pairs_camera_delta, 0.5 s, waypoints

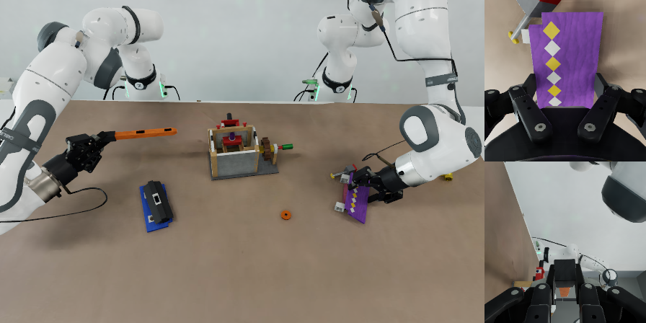R -391 -64 887, 59 -64 50, 3 -60 -80, 23. L 361 100 969, -45 42 79, 83 53 19, 75. Camera 853, 3 -60 -80

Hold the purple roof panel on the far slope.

R: position x=+0 y=-1 z=-1 rotation rx=-0.6 ry=+0.1 rz=-0.2 grip=-23 | L: position x=-24 y=-49 z=-52 rotation rx=-0.3 ry=+3.5 rz=+3.8 grip=-40
